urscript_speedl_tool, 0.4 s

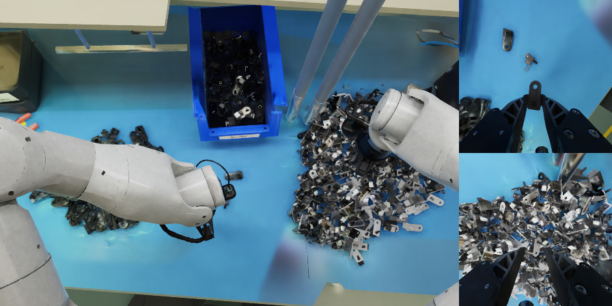R 320 869 248, 0 100 0, 48 0 88, 37. L -71 887 123, 0 100 1, 36 1 -93, 20. Camera 974, 0 96 29, 100 0 0

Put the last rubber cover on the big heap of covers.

speedl(in_tool([0.000, 0.000, 0.000, 0.00, 0.00, 0.00]), a=5) # right
rq_move(139) # right
speedl(in_tool([0.001, 0.001, 0.001, 0.00, 0.00, 0.00]), a=5) # left
rq_move(228) # left
